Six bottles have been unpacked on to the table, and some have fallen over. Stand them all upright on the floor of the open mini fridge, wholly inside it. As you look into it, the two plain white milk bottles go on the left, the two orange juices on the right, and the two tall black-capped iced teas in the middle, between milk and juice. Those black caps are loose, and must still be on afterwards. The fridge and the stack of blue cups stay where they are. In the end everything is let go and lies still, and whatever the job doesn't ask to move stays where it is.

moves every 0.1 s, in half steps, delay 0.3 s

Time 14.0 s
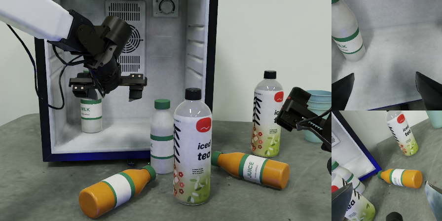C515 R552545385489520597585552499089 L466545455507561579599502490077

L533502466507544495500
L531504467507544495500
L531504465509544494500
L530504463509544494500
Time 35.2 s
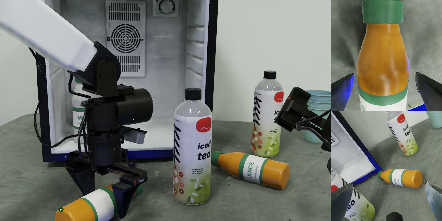C515 R552545385489520597585552499089 L470583393500600500580500440077

hold
hold
L498500500500500500464
L498500500500500500464
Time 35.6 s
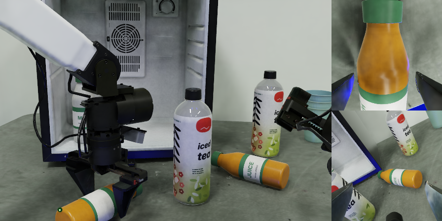C515 R552545385489520597585552499089 L470582393500600501580501439077

L500500500500500500477
L502500500500500500487
L502500500500500498487
L502500500500500498486
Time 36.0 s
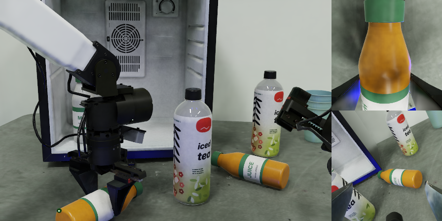C515 R552545385489520597585552499089 L470582393500600501580501439056

L502474500
L500448502
L502432514506498497490
L502434524511498494490
L499460520510498496490
L498482512
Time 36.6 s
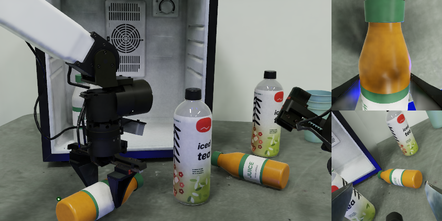C515 R552545385489520597585552499089 L471575394501600502580500440056

L497496505
L499496504
L499496504
L499496504
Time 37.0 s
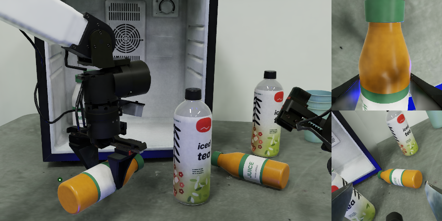C515 R552545385489520597585552499089 L471571396503600506580501440056

L499496504
L500496502
hold
hold
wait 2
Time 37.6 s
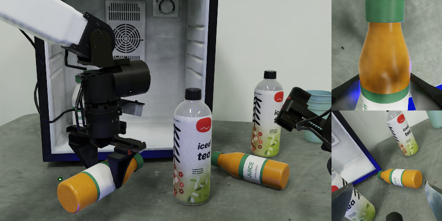C515 R552545385489520597585552499089 L471570396503600506580502440056

hold
L508490525509498494490
L516482548516498489490
L521478567524496486490
L523478569526496486490
L523476569526496486490
L523474569526496484490
L526472571528496483490
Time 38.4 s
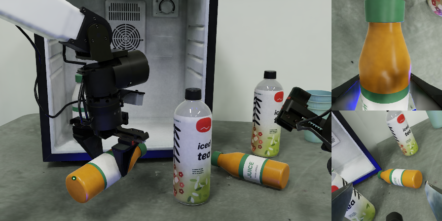C515 R552545385489520597585552499089 L473567405509598518582503442056

L526472573528496483490
L528472574528496483490
L526472575528496485490
L528472574528496485490
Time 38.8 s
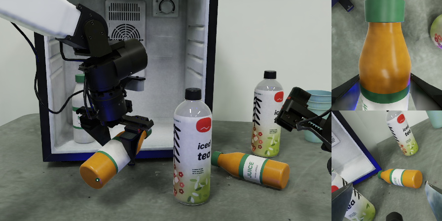C515 R552545385489520597585552499089 L476563417516593532583504445056

L528472574528494485490
L529470576528494483490
L529470578528494483490
L529468578528496485490
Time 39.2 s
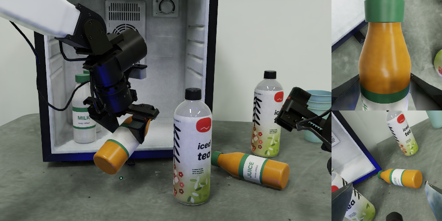C515 R552545385489520597585552499089 L480558428522586545585506448056

L531468578530496485490
L531466578530494483490
L529464578530494483490
L529464580530494483490
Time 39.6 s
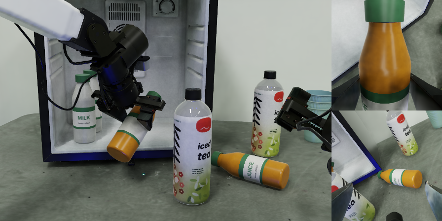C515 R552545385489520597585552499089 L484555440526578557587507451056

L529464580532494485490
L529466580532494483490
L527464579532494483490
L525464581534494482490
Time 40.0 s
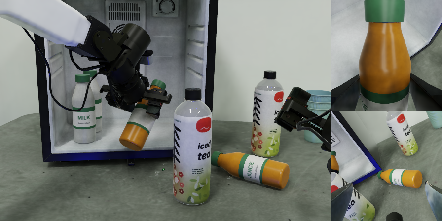C515 R552545385489520597585552499089 L487551452529567568589508454056

L525464581535494480490
L523466581537494480490
L521464582539494477490
L519464582543494477490
